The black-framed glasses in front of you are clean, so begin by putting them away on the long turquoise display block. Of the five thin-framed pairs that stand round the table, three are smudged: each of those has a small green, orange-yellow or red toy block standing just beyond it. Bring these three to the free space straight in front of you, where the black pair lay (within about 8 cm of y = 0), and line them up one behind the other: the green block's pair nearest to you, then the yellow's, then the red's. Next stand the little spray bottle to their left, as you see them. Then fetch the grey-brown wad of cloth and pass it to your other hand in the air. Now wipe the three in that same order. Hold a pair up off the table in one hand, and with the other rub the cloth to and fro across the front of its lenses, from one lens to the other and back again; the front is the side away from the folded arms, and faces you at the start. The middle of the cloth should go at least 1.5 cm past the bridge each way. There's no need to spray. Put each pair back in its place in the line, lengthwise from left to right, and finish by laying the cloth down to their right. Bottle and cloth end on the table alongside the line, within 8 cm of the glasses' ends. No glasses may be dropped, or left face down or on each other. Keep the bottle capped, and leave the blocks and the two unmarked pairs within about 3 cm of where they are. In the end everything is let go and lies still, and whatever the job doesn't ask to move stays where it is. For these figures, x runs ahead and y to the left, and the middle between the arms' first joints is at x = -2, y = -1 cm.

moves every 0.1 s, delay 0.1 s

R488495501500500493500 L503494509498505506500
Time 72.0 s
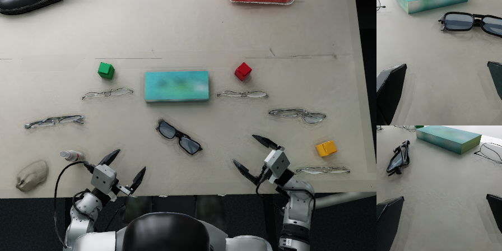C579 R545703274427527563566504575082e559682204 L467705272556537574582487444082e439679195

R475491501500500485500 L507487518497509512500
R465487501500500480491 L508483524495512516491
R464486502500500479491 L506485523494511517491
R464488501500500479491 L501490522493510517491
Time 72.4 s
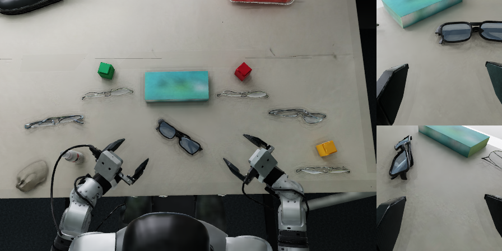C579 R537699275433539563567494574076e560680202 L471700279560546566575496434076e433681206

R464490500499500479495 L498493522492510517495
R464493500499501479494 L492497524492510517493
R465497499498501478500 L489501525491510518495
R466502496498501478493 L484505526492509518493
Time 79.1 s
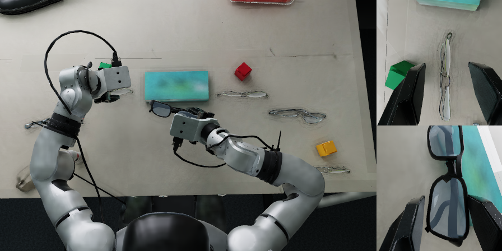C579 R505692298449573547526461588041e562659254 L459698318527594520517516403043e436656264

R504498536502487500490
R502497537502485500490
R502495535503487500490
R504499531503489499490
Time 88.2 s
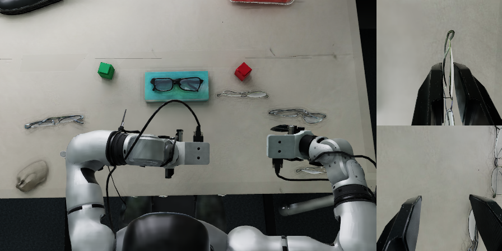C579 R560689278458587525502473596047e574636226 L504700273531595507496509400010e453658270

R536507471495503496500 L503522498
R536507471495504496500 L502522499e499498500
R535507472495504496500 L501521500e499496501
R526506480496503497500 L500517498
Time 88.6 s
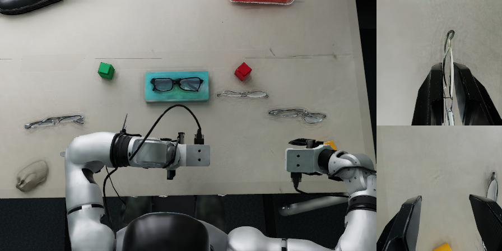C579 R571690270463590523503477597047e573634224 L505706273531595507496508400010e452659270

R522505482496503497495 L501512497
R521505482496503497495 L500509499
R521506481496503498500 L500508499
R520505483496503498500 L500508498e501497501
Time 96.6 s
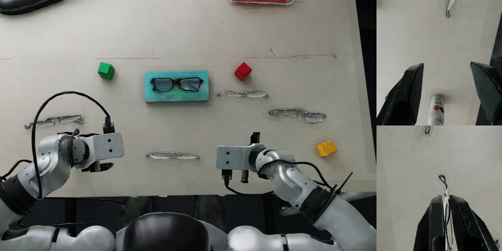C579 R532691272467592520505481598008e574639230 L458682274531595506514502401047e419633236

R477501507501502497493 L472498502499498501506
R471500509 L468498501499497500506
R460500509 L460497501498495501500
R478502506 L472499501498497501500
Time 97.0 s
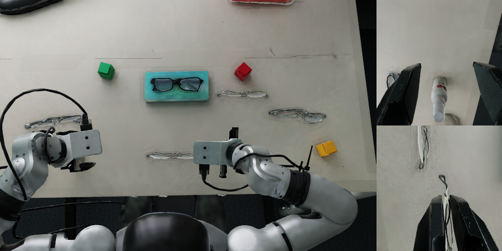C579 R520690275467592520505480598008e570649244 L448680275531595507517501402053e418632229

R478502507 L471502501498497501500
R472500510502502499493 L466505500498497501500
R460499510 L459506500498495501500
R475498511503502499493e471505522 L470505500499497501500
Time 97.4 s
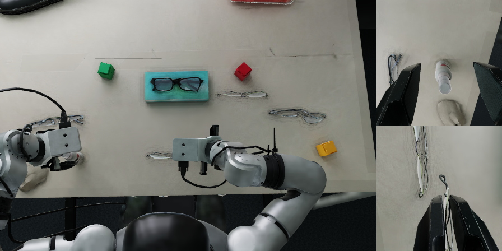C579 R508692277469593518505483598008e559656257 L436681276531595507521500402053e418631227

R475497512504502499493e472496519 L483503499
R468499509 L492503498
R458500507 L495503498
R473500507 L495503498
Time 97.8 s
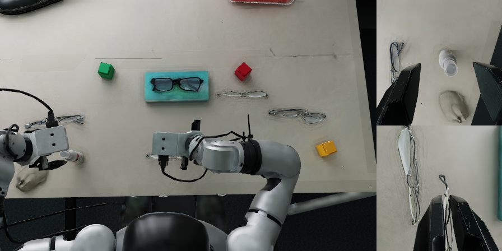C579 R499691281470593521507480598008e549657264 L433681276531595507521501402053e418631226

R474504508 L496503498
R469506510502500500493 L496502498
R470503509503499501493e477490507 L497502499
R481509511504500501493e488490504 L497501500
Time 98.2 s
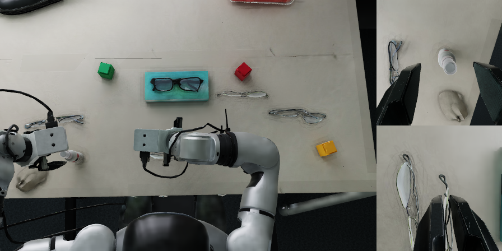C579 R489694283471594520508482598008e540657267 L432681276530595507522500402053e418631226

R486515506
R487514503
R489510504503498501493
R492509503504498501493
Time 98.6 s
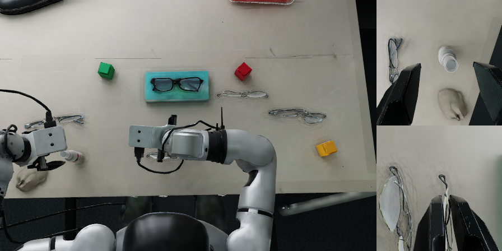C579 R487700285472594520510482598008e538657268 L432681276530595507523500403053e418631226

R492509503504498502493
R492506503504497502493e497497501
R491503503503497502493e496495502
R492503502502497501493
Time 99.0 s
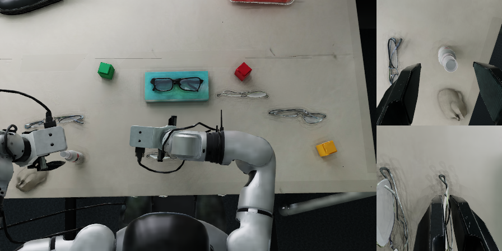C579 R487704286472594522510480598008e538658267 L432681276530595507523500403053e418631226

R493504501502497501493
R492504500503497501493
R493502500503497501493
R494502499502497500529
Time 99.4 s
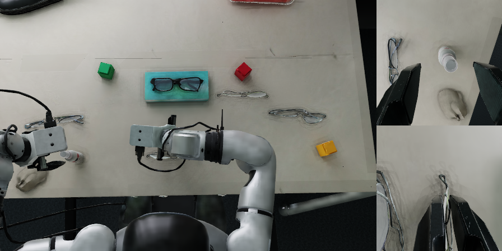C579 R486705287471593523510480597008e537657268 L432681276530595507523500403053e418631226

R495502497501497500529
R495499498501497501520
R492495500502497502500
R492495499502497501500
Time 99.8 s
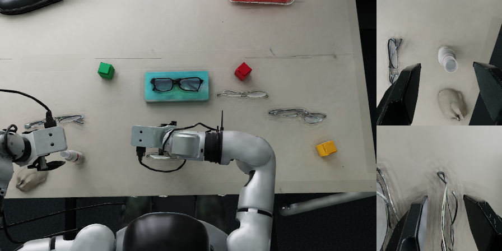C579 R487707286472594521510481598035e537658267 L432681276530595507523500403053e418631226

R494496501503498501500
R496496501
R497497502
R498498501
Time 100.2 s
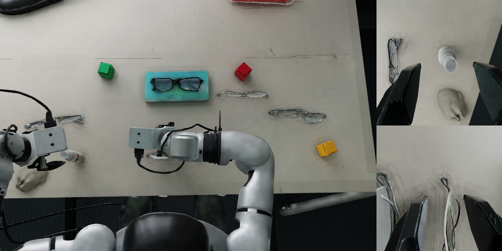C579 R485707286471593522508479598036e537658268 L432681276530595507523500403053e418631226

hold
hold
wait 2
R500482498
R501464495
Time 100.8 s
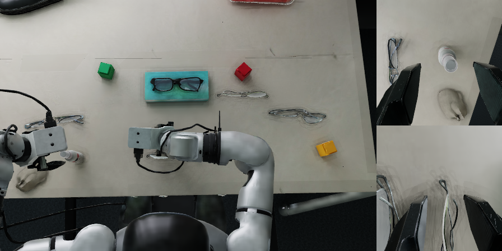C579 R485705287471593524508477597036e537656268 L432681276530595507523500403053e418631226

R508459496
R517466500497500499500
R527481508497500498500
R531494513497500497500e525478494
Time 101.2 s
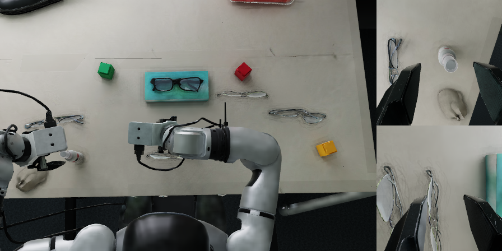C579 R490691287471593522508479597036e541649268 L432681276530595507523500403053e418631226

R533501518499500497500
R534504517499500497500
R535504518499499497500
R535503519499499497500
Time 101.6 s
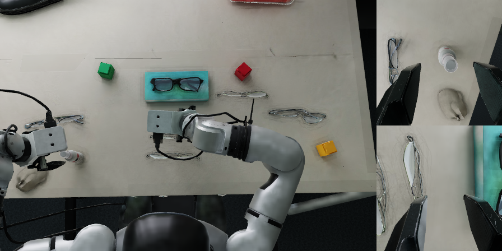C579 R502691294474594521508480598036e549643265 L432681276530595507523500403053e418631226

R536503521499499497500
R538503522499500497500
R538502522500500497500
R538502521500501496505
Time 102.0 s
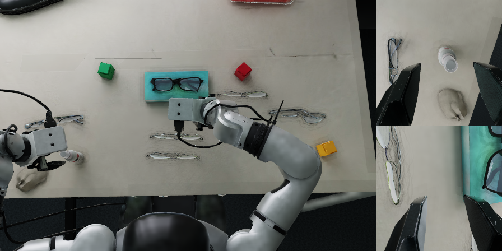C579 R512691300476595520507481598036e554641262 L432681276530595507523500403053e418631226

R538502521499501496505
R536501520499501497500
R527501515
R524501512500500498500
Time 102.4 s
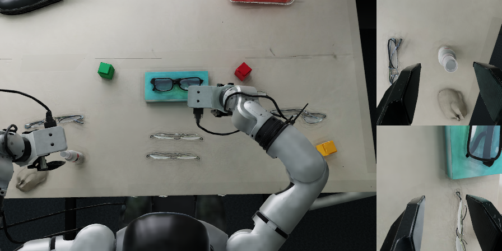C579 R524691306479596519507482598040e556640260 L432681276530595507523500403053e418631226

R522503510
R523502510500501497500
R520502508499502498500
R517502506
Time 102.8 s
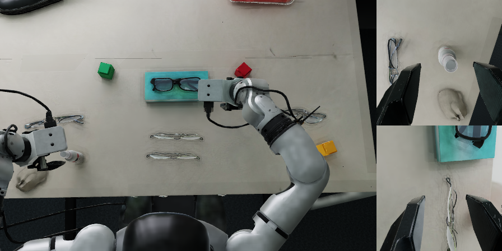C579 R529691310480596519506482598040e557641260 L432681276530595507523500403053e418631226

R515502506
R512502504499501498500
R512502504
R512503503
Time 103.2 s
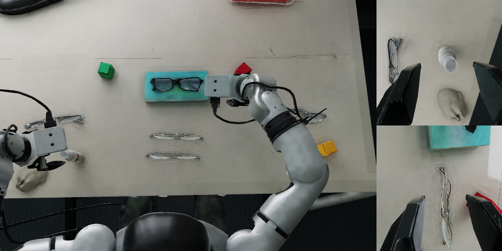C579 R533691312481596519507482598040e557641260 L432681276530595507523500403053e418631226

R511502504
R509503502
R506502500
R505503499
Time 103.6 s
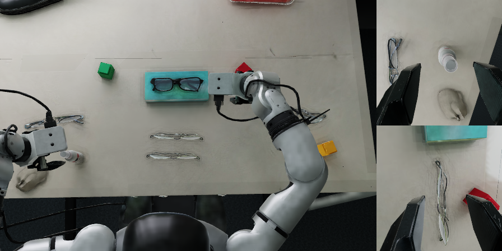C579 R535691313482596519507482598040e557642260 L432681276530595507523500403053e418631226

R504503499
R504502499
R504502499
R504502499
R503501500
R502501500
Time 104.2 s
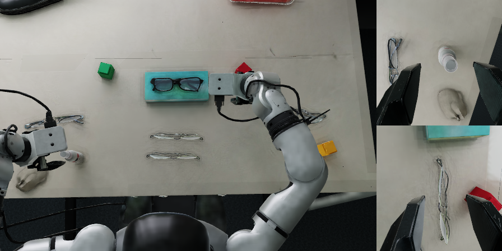C579 R536692313482597518507483598040e557642260 L432681276530595507523500403053e418631226

hold
hold
hold
R500510502
R500520504
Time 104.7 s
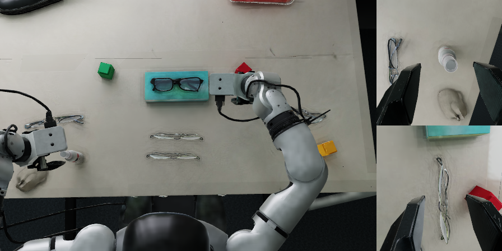C579 R536693313482597518507483598040e556643260 L432681276530595507523500403053e418631226

R500524505
R499523505
R499520505
R499519505
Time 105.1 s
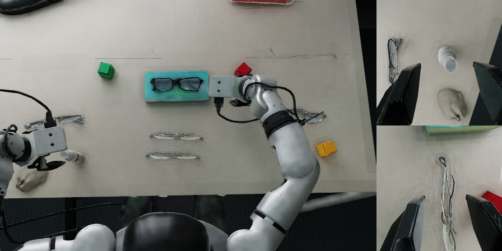C579 R536702314482597518508483598040e555648262 L432681276530595507523500403053e418631226

R500514504
R500511503
R500505502501499499460
R498502501501499500460
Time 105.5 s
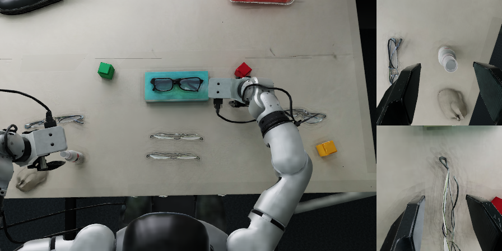C579 R536706315483597519507483598025e553651263 L432681276530595507523500403053e418631226

R499501500500499500476
R498500500500499500491
R499500500500500500491
R498501500500500500492
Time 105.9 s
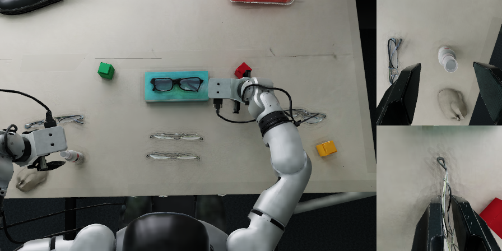C579 R536707315483597519507482598010e553651263 L432681276530595507523500403053e418631226

R499484498
R499468495
R499457494
R498457492
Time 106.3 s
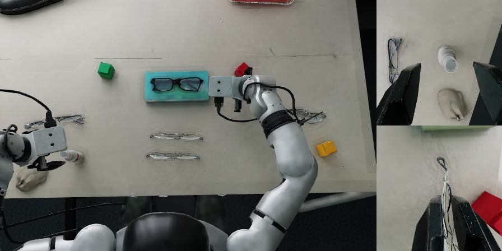C579 R537699314484597520506481598010e555647262 L432681276530595507523500403053e418631226

R498474494
R498490496
R498499498
R499498500
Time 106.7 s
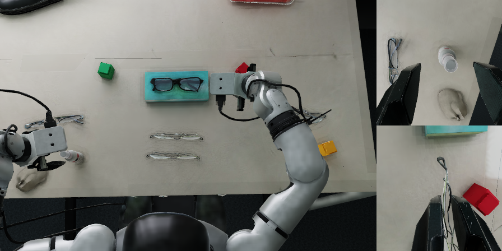C579 R536691313484597519506482598010e557641260 L432681276530595507523500403053e418631226

R499498500
R500498501
R499498501
R499498501
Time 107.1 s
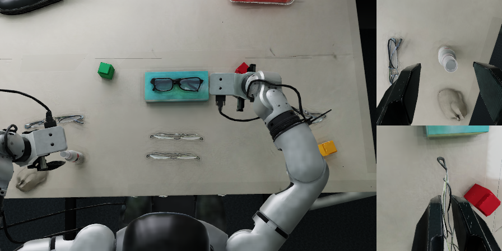C579 R536691312483597518507482598010e557641260 L432681276530595507523500403053e418631226

R499498501
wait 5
R486500495
R472501491
R462502487500500500492
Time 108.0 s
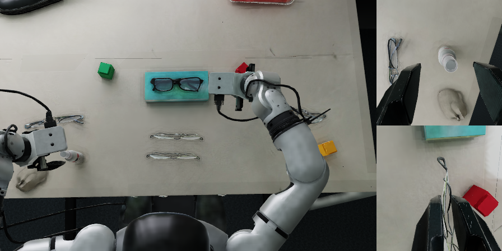C579 R534690312483597519508482598010e556641260 L432681276530595507523500403053e418631226

R459503486500501500492
R460502485
R461502485501501499492
R461501486
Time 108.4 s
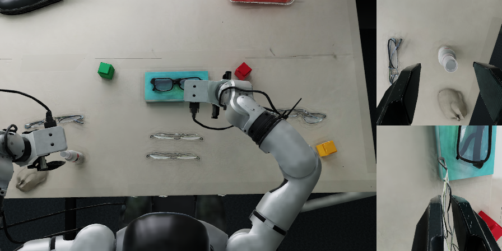C579 R518691307483596520509481598010e551640263 L432681276530595507523500403053e418631226

R461501486501501499492
R462501487
R463501487501502500492
R462502487e473513508
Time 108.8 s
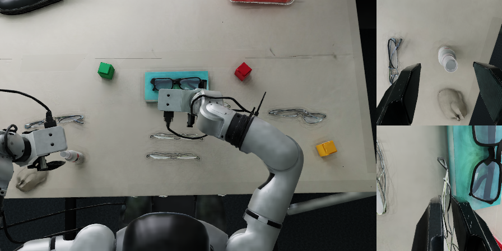C579 R505691304484596521509480598010e544641267 L432681276530595507523500403053e418631226

R466502488e474513507
R470506492501502500492
R473509495502503500492
R482509496
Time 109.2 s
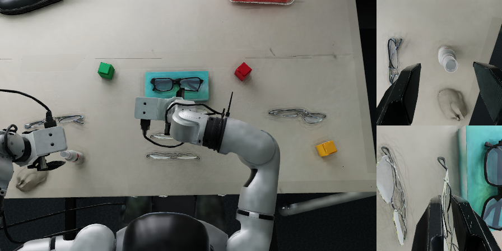C579 R491693299484596522510479597010e535646269 L432681276530595507523500403053e418631226

R492514499
R497518502
R495518501
R497515503502498499492
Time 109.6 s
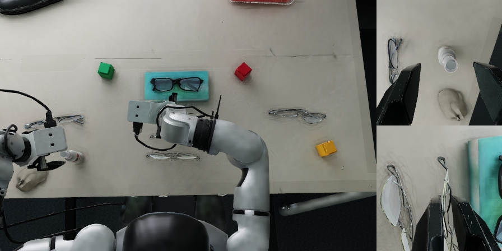C579 R489698299484596521513481597010e531649269 L432681276530595507523500403053e418631226

R499514502
R499514502
R499512502
R499511501
